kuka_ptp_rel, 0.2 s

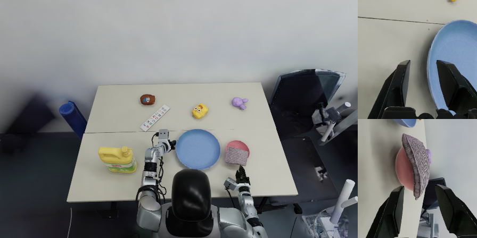R joints 14 -42 5 -11 -42 6 -7, 272 -264 74, 97 1 -25, 25 -16 96, 40. L joints -53 15 5 23 -41 63 8, 416 92 69, 65 -35 -68, -12 -92 36, 33. Camera -103 40 1098, 55 2 -84, 5 -100 1

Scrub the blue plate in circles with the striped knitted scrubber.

R: PTP_REL {A1 -0.19, A2 0.62, A3 0.43, A4 0.78, A5 -1.18, A6 0.01, A7 -1.63}
L: PTP_REL {A1 -1.05, A2 -0.63, A3 0.10, A4 2.50, A5 0.53, A6 -1.77, A7 -0.10}
L: GRIP(32.4)
